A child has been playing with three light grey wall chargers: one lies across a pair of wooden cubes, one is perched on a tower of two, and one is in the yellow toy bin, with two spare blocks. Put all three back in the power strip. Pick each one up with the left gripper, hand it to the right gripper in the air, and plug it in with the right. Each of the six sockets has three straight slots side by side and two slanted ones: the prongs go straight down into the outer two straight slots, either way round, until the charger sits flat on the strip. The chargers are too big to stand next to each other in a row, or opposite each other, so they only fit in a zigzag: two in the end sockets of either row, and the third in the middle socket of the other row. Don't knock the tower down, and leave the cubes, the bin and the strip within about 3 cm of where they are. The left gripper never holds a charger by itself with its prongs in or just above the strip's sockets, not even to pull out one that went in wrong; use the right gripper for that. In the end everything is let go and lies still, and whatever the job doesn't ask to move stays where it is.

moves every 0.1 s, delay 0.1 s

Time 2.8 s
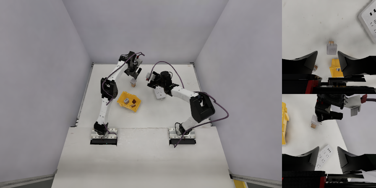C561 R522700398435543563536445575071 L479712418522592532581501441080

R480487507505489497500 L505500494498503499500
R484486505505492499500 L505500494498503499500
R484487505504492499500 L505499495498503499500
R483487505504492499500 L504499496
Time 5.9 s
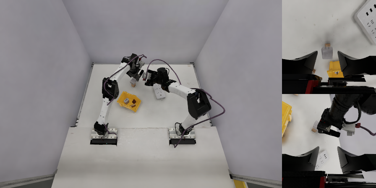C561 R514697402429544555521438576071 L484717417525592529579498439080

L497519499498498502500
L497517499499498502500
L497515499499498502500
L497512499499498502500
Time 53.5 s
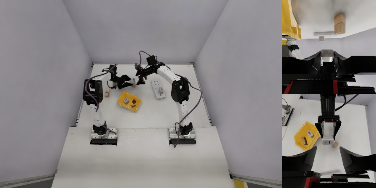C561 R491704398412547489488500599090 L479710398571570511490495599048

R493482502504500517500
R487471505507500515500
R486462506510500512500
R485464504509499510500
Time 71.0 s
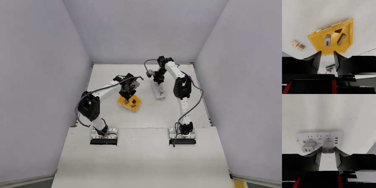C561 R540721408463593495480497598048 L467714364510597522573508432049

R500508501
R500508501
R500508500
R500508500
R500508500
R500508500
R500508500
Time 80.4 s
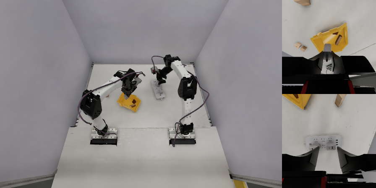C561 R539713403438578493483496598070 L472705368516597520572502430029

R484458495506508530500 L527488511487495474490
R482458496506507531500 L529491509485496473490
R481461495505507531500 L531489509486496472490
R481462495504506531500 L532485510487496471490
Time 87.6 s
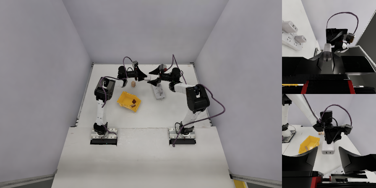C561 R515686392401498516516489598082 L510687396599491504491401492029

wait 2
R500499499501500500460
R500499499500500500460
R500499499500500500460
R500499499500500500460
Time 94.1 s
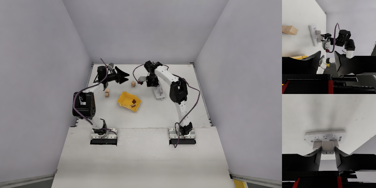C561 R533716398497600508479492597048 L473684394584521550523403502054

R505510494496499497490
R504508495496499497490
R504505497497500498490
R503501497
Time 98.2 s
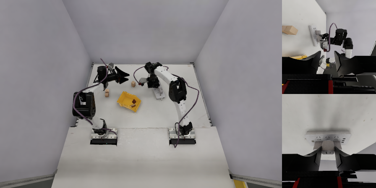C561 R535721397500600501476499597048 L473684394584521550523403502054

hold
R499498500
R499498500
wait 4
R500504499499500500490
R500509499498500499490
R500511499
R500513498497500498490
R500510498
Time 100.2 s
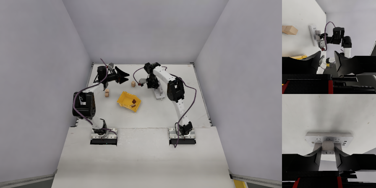C561 R535723397502600497476504597048 L473684394584521550523403502054

R500505501503500501490
R501505498503500501490
R501505498503500501490
R500498499503500502490
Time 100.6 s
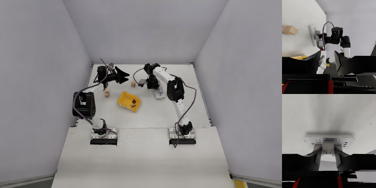C561 R535726397503600497476504597048 L473684394584521550523403502054

R500495498503500502490
R499495498
R499495498
R499495499
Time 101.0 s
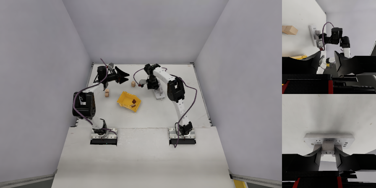C561 R535726397502600498476503597048 L473684394584521550523403502054

R500495499
R500495499
R500495499
R500496500
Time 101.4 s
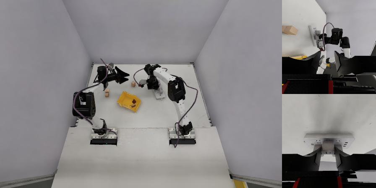C561 R535726397502600499476501597048 L473684394584521550523403502054

R500497500
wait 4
R499501500499500501490
R500502500499500502490
R500504501499500504490
R500506500499500505490
R501507501498500506490
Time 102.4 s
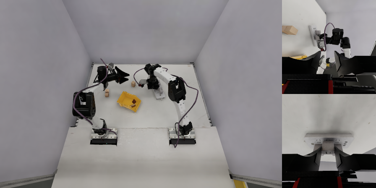C561 R535725397500600499477501597048 L473684394584521550523403502054

R500507501498499506490
R500508501498499506490
R501508501498499506490
R501508501499499506490
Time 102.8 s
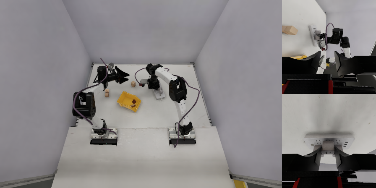C561 R536726397496600498477501597048 L473684394584521550523403502054

R500507501499499505490
R500507501499499504490
R500507501
R499507501
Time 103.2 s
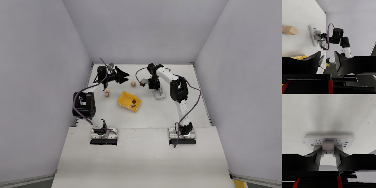C561 R536726397492600498476500597048 L473684394584521550523403502054

R500507501
R499507501
R499507501
R499507501
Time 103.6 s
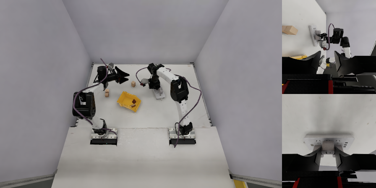C561 R536726397490600498476500597048 L473684394584521550523403502054

R499507501
R499507501
R499507501
R499506501
R499506501
R499504500499500500516
R499501501499500500516
R499501501499500500516
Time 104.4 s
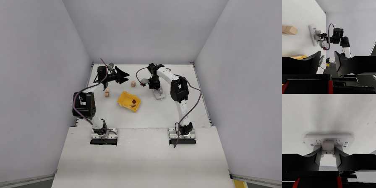C561 R536727397490599498476500597055 L473684394584521550523403502054

hold
R503492499
R504483499499501497500
R504468498498501499500
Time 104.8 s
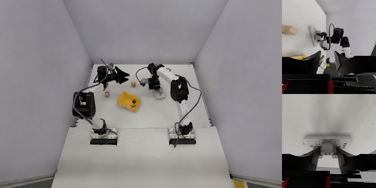C561 R535726397488599498475499597063 L473684394584521550523403502054

R504454498498501501500
R504451496496501507500
R505453493493500512500
R506463489492500512500
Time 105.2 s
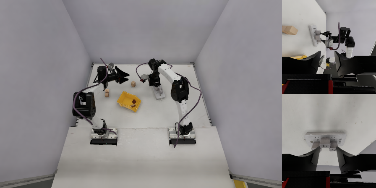C561 R534715400481598499476497597063 L473684394584521550523403502054

R505468489493499511500
R502478488494499507500
R499483488496498504500
R498486490497499502500
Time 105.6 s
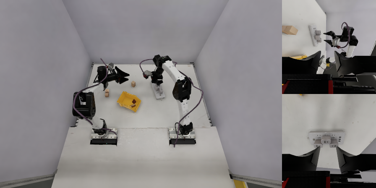C561 R536710399472596494477499597063 L473684394584521550523403502054

R500488493
R501488494
R501488495
R501490496
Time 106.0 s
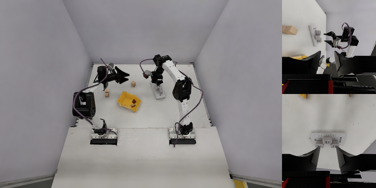C561 R535709398471595492476500597063 L473684394584521550523403502054

R501494497
R500496498
R500498499
hold
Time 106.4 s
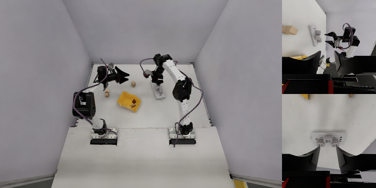C561 R536707397471595492476501597063 L473684394584521550523403502054

hold
hold
hold
hold
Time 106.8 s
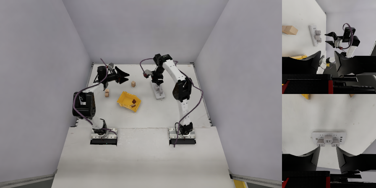C561 R536707397471595491476501597063 L473684394584521550523403502054

hold
hold
hold
hold
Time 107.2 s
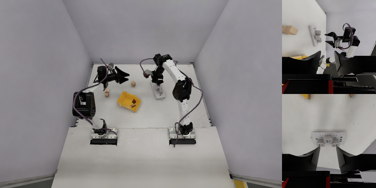C561 R536707397471595491476501597063 L473684394584521550523403502054

hold
hold
hold
hold
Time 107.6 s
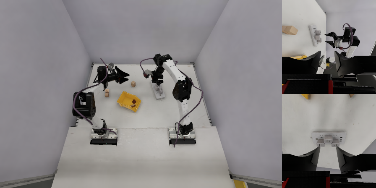C561 R536707397471595492476501597063 L473684394584521550523403502054

done
